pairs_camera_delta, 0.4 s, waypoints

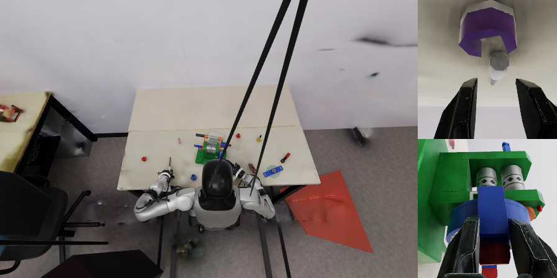R 92 134 1099, -77 -56 32, -1 -49 -87, 22. L -247 195 1140, -2 -21 98, -100 5 -1, 30. Camera 1119, -1 -49 -87

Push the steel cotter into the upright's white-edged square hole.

R: position x=-2 y=-1 z=-2 rotation rx=+0.5 ry=+0.0 rz=+0.1 grip=-22 | L: position x=-2 y=+2 z=+15 rotation rx=-0.8 ry=+0.0 rz=+0.0 grip=-1
